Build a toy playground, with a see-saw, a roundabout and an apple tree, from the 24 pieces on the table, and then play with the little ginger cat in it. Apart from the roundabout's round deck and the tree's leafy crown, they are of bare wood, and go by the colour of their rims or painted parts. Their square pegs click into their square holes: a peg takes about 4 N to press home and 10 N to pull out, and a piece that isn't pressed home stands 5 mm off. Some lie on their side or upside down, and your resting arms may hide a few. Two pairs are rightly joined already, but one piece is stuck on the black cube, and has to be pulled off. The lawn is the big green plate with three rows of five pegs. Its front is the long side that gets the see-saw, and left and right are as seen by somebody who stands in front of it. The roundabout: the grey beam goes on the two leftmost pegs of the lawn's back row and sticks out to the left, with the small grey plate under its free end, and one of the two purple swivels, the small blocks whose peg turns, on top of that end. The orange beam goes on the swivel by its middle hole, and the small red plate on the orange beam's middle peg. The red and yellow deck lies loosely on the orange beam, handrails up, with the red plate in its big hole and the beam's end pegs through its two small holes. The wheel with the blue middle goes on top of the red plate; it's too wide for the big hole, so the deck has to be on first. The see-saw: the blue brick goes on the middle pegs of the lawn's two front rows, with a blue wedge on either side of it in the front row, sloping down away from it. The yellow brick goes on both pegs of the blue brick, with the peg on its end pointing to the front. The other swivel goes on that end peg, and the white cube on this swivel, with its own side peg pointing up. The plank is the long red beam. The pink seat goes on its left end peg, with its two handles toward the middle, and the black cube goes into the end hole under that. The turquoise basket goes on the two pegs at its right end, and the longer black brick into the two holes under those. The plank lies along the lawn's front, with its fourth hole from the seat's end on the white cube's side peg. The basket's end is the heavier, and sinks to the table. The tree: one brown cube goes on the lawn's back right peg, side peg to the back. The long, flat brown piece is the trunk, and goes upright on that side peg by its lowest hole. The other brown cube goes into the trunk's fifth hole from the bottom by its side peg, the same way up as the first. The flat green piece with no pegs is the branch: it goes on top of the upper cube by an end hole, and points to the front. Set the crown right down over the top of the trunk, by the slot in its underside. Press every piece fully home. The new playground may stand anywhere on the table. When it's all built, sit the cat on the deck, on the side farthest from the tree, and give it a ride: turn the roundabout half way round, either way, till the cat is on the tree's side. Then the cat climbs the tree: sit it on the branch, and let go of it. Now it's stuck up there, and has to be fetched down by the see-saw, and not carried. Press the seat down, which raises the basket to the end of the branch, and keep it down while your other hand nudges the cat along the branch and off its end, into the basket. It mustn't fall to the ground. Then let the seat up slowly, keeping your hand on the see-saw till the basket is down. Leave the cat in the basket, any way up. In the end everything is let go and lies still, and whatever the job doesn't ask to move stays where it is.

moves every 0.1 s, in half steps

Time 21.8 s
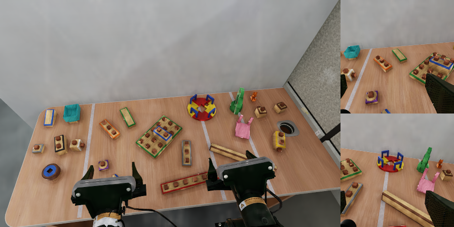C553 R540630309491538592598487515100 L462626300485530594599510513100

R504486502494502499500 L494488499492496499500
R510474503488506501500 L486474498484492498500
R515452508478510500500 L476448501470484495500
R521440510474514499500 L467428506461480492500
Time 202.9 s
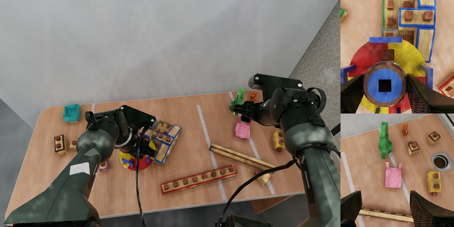C553 R562616334513585551597499476059 L474641319510597523590501457052

L501506494498500500490
L501508492496502500490
L501508492
L501506494
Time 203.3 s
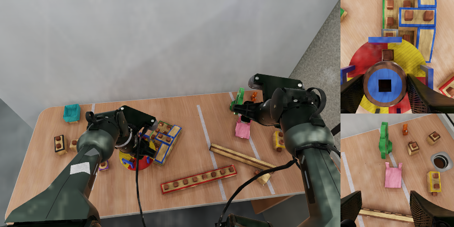C553 R562616334513585551597499476059 L474641319510597523590501456052

L501506492
L501506492
L501506492
L501506494
L501504494
L501504494
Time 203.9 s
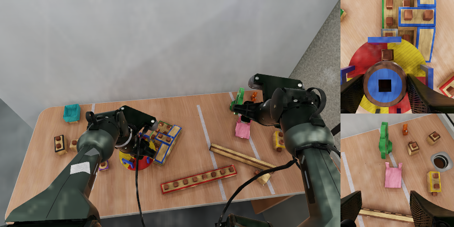C553 R562616334513585551597499476059 L474641319510597522590501456052

L503504494
L503504494
L500504496
L500502496
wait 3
L500508496
L499516494496500500490
L499522492
L499524490494500499490
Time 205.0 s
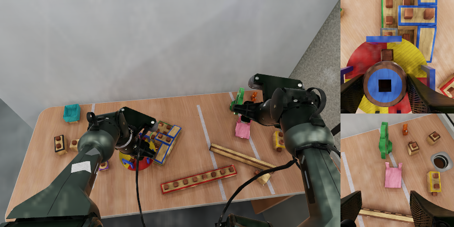C553 R562616334513585551597499476059 L474642319510597522590500456052

L501518490494500499490
L499518488494500501490
L501518490494500501490
L499518492494500501490
L500506498498500500490
L500494500502500500490
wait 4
L500500502
L500500500
L500500500500508500490
L500502498500516500490
L500500500500534500490
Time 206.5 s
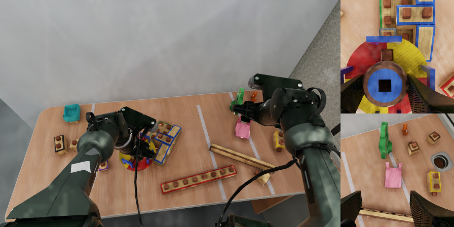C553 R562616334513585551597499476059 L474642319512597522587501452052

L502500500500546500490
L502500500500560500490
L502498502500568502490
L502498502500564500490
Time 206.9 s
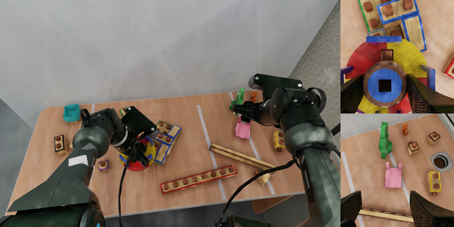C553 R562616334513585551597499476059 L474642319518597518568501427052

L502498502500556500490
L502498502500542500490
L502498502500532500490
L500498502500522500490
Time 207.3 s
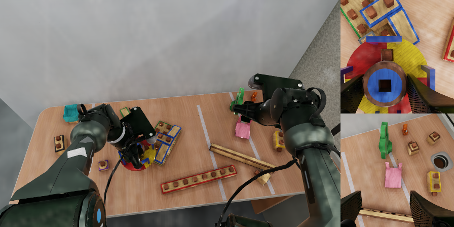C553 R562616334513585551597499476059 L474642319521597514550501414052

L500498502500516500490
L502498502500510500490
hold
hold
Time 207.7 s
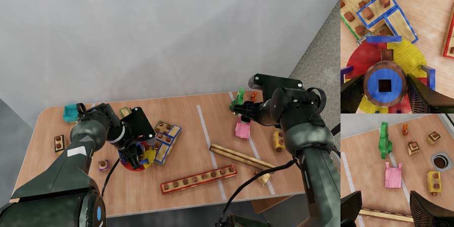C553 R562616334513585551597499476059 L474642319522597513546501411052

hold
hold
hold
hold
hold
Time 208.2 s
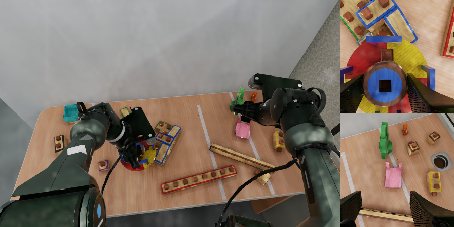C553 R562616334513585551597499476059 L474642319522597512545501411052

hold
hold
R513506505502502496500 L500498502500500500516
R529510509505506494500 L500498502500500500516
R557522516505510487500 L496482500500500500513
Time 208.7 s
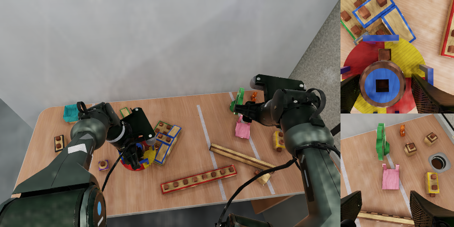C553 R565617335516584552597498474059 L474643318523597510545499411064

R576530520508512483500 L490464501
R604546521511514475500 L473446507506482503500
R627556520513514469500 L457434511510466505500
R636566511516510468500 L436440517511440507500
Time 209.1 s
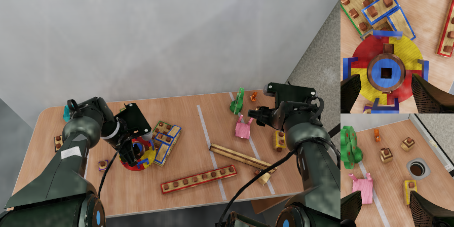C553 R583626337531579554593487466059 L471637318522597512554498416064

R636572505518506468500 L423448520515420510500
R616588489523496472494 L415454519517408508500
R595600478526486479494 L413452521521404508500
R539596470539478496500 L411450519525404507500
